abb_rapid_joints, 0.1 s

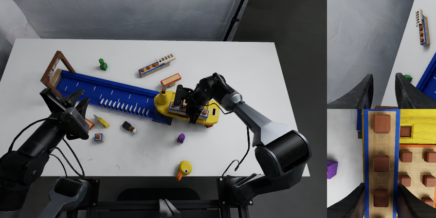R joints 43 100 -69 7 59 -54, 293 -122 117, 4 16 -99, 97 -24 0, 31. L joints -20 40 -50 -4 35 69, 237 217 347, 89 -31 -34, -43 -30 -86, 25. Camera -6 2 851, 38 -2 -92, -1 -100 2
T_ROB_R: MoveAbsJ [43.4,99.9,-69.0,7.1,59.2,-53.6], vmax, fine, tool0;
T_ROB_R: g_MoveTo 31.2;
T_ROB_L: MoveAbsJ [-20.1,39.7,-49.5,-4.1,34.7,69.0], vmax, fine, tool0;
T_ROB_L: g_MoveTo 24.6;

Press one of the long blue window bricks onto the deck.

T_ROB_R: MoveAbsJ [43.0,100.2,-68.9,7.7,59.1,-54.3], vmax, fine, tool0;
T_ROB_R: g_MoveTo 0.0;
T_ROB_L: g_MoveTo 24.3;
